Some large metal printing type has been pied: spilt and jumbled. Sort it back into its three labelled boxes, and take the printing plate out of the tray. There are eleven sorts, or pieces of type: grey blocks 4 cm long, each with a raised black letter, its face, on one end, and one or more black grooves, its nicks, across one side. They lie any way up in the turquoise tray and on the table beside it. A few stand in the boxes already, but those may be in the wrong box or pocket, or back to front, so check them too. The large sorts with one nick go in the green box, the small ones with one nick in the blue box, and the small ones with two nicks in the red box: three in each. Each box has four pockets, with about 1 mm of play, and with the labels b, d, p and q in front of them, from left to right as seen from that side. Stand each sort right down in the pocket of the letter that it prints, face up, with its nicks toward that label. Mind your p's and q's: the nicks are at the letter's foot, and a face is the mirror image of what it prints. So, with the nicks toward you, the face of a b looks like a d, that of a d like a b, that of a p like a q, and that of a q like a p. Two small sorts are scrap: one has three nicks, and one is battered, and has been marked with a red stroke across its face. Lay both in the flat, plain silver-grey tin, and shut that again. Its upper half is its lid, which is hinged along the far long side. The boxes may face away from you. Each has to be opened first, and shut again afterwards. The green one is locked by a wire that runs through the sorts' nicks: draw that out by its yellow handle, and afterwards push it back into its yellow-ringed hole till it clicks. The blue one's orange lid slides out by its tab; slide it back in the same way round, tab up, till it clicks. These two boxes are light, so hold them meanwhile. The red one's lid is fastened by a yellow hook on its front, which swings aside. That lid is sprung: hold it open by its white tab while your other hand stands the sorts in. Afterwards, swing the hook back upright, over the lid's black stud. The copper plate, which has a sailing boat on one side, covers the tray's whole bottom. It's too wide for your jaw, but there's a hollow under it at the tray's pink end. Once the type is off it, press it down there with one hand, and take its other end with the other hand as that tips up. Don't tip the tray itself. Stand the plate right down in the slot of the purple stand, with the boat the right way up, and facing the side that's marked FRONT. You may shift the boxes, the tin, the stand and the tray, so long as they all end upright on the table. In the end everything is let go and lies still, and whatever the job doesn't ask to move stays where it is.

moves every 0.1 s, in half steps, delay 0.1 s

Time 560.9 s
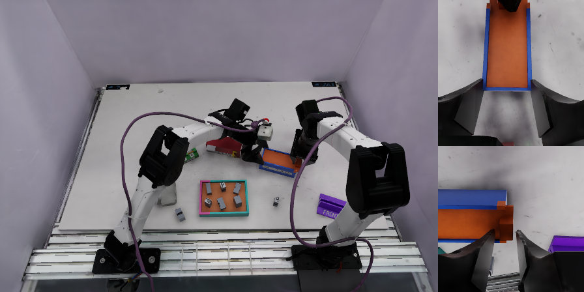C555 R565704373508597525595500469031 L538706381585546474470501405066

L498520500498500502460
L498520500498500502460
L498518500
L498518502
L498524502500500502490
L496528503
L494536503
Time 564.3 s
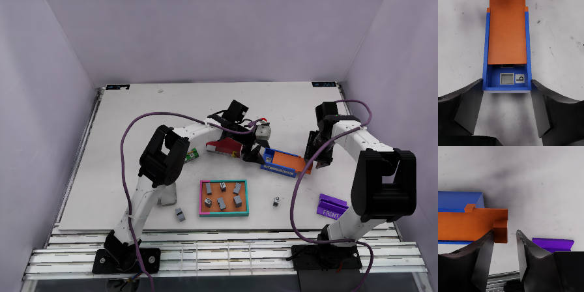C555 R578704370507597525595501469031 L539705381587540472468503405066

R568498464 L478562500499494516490
R549498470 L478562500500494518490
R543500471 L477562498500494518490
R536500475 L478562500500494518490
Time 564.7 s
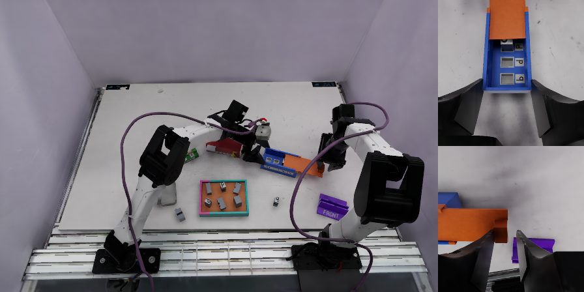C555 R587704368508597525595500469031 L539705381587540472468503405066

R537502472 L478562500500494518490
R535502473 L478562500500494518490
R526502477 L478562500500494518490
R522502479 L478562500500494518490
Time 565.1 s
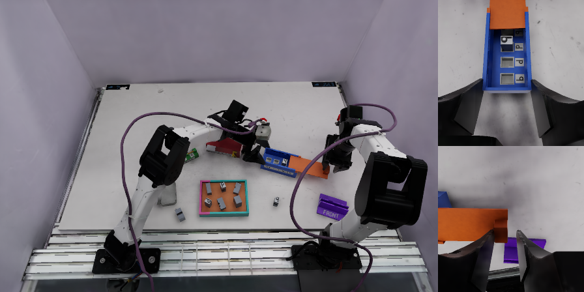C555 R591704366507597524595501470031 L539705381587540472468503405066

R522504479500502500500 L478562500500494518490
R526504477 L478562500500494518490
R528504476 L478562500500494518490
R524504477 L478562500500494518490
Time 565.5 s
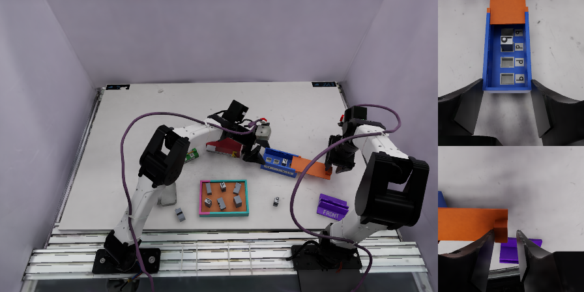C555 R593704366507597524595501470031 L539705381587540472468503405066

R519504480 L478562500500494518490
R513504481 L478562500500494518490
R511502484 L478562500500494518490
R511502484 L478562500500494518490
